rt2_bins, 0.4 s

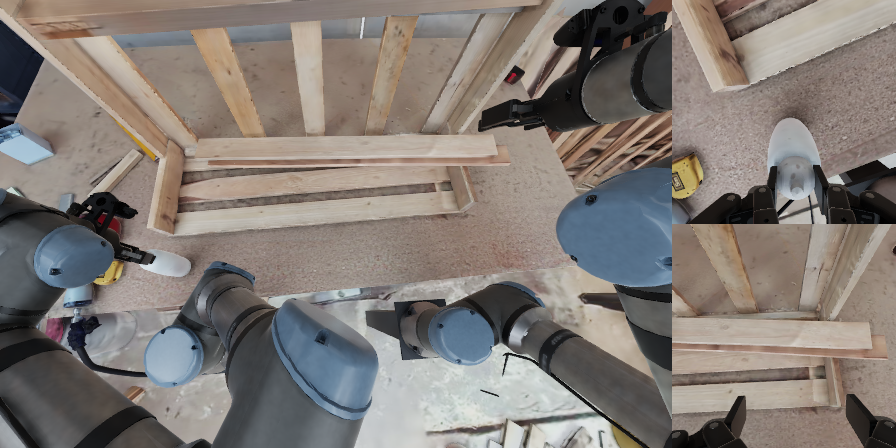R 379 -362 418, 49 0 -87, 0 -100 0, 88. L 222 442 168, 1 0 -100, -34 -94 0, 35. Camera 73 -19 761, 34 -5 -94, -6 -100 3

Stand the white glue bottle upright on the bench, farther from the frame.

0 128 128 128 128 128 128 0 135 134 174 128 129 120 255
